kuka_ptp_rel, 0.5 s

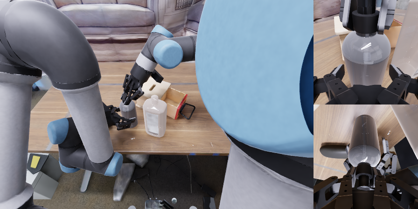R joints -165 -72 100 -107 -53 71, 450 157 175, -30 54 -79, -87 -49 0, 29. L joints -193 -48 148 -249 -119 16, 445 162 82, 63 -64 -44, -72 -70 0, 84. Camera 5 22 601, 69 1 -72, 0 -100 -1

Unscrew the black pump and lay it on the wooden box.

R: PTP_REL {A1 0.01, A2 0.14, A3 0.20, A4 -0.35, A5 0.00, A6 0.02}
R: GRIP(0.4)
L: PTP_REL {A1 -0.54, A2 0.27, A3 -0.47, A4 0.07, A5 0.47, A6 -0.31}
L: GRIP(84.5)
